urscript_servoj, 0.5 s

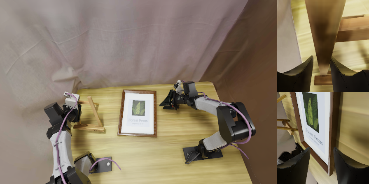R joints 8 90 39 -2 -43 41, 289 -134 74, 34 74 -58, -13 -57 -81, 42. L joints 24 58 38 -22 26 33, 282 374 135, 78 -13 -61, -27 -95 -15, 30. Camera -93 43 917, 51 -3 -86, -11 -99 -3
servoj([0.1388, 1.5721, 0.6851, -0.0302, -0.7518, 0.7162]) # right
rq_move(132) # right
servoj([0.4207, 1.0087, 0.6553, -0.3899, 0.4520, 0.5729]) # left
rq_move(167) # left

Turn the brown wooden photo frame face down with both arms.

servoj([0.4024, 1.0142, 0.6540, -0.3874, 0.4307, 0.5524]) # left
rq_move(255) # left
